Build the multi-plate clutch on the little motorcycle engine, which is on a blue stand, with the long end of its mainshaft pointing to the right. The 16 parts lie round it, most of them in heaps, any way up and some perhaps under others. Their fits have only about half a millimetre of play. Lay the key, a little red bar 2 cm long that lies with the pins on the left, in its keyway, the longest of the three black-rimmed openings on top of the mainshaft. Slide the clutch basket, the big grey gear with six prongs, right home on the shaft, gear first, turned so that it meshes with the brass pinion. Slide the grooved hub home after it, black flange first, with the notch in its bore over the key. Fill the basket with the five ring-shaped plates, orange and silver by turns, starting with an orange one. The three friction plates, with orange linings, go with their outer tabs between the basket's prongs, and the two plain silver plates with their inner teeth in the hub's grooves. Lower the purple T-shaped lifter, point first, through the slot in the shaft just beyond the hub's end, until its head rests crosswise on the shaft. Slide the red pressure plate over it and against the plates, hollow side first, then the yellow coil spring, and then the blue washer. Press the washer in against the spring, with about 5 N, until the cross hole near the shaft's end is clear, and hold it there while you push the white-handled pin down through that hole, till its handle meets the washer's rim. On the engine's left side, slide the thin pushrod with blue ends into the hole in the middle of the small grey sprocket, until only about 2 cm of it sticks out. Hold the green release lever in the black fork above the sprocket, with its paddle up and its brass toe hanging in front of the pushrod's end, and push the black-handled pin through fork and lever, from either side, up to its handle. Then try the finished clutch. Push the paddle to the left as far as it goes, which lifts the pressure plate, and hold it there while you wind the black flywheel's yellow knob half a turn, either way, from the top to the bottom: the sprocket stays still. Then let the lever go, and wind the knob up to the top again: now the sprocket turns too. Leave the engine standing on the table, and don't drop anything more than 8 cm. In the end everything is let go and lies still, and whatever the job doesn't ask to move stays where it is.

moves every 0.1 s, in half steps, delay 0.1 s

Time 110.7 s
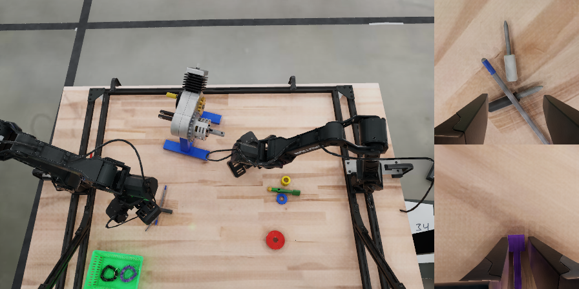C567 R520762350474587541584499554013 L440748299522595476431532564039

R500500500500500500495
R500498500500500500495
R500500500500500500495
hold
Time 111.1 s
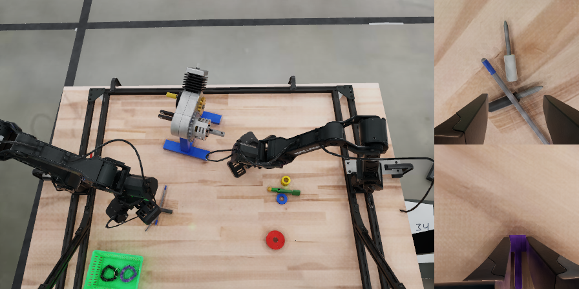C567 R520762350474587541584499554011 L440748299522595476431532564039

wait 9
R508476499500502500490
R518452500500506500490
R528480501500508500490
R531518500500510500490
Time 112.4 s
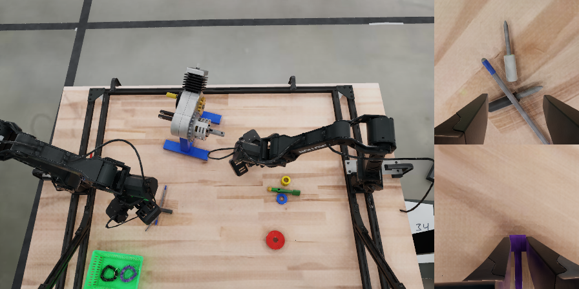C567 R523757350476587542585499552011 L440748299522595476431532564039

R523532501500506500490
R507524498
R498510499
hold
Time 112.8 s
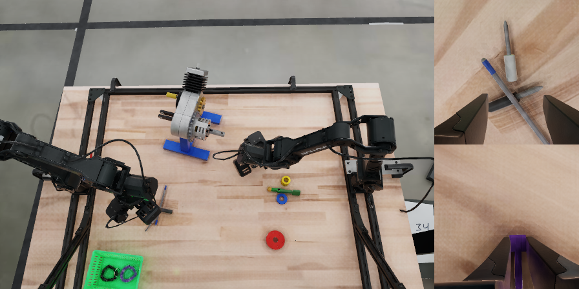C567 R526762350477587543587499549011 L440748299522595476431532564039

hold
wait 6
R502500501500500500514
R500500500500500500510
R500500500500500500508
